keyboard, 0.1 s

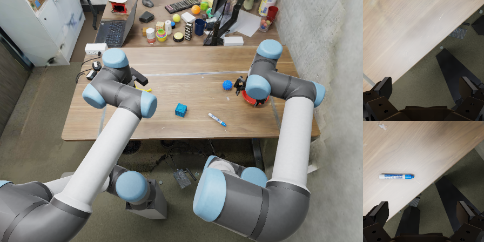R 291 758 523, 1 100 1, 76 0 -65, 85. L -219 764 485, -1 100 -1, 76 0 -65, 85. Camera 1062, 0 88 48, 100 0 0

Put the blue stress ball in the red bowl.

R> d3 f14 w32
